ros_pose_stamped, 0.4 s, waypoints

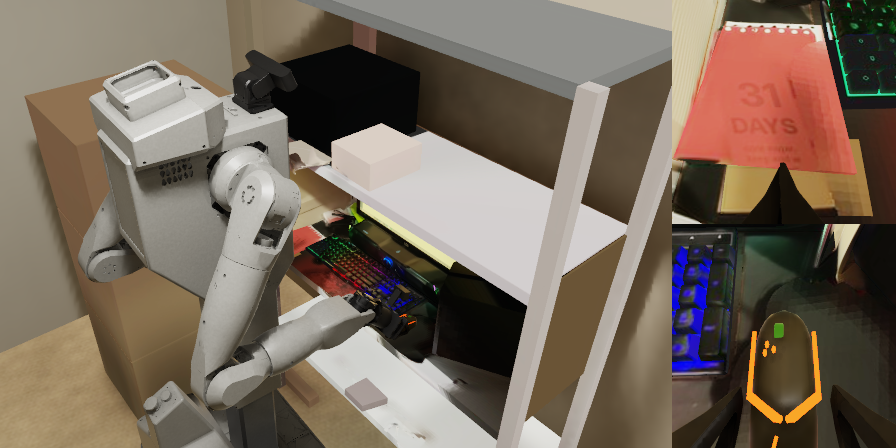R 378 -255 22, 71 0 -71, 1 -100 1, 57. L 318 273 19, 79 2 -62, 3 -100 1, 0. Camera -569 -1244 1307, 49 67 -56, 81 -59 0
right_pose: {position: {x: 0.3780, y: -0.2549, z: 0.0223}, orientation: {x: 0.924, y: 0.006, z: 0.381, w: 0.000}}
right_gripper: {position: 0.0573}
left_pose: {position: {x: 0.3177, y: 0.2735, z: 0.0187}, orientation: {x: -0.899, y: -0.016, z: -0.437, w: 0.002}}
left_gripper: {position: 0.0000}

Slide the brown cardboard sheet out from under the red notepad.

right_pose: {position: {x: 0.3788, y: -0.2545, z: 0.0218}, orientation: {x: 0.924, y: 0.006, z: 0.382, w: -0.001}}
right_gripper: {position: 0.0427}
left_pose: {position: {x: 0.3140, y: 0.2626, z: 0.0106}, orientation: {x: -0.900, y: -0.006, z: -0.436, w: -0.001}}
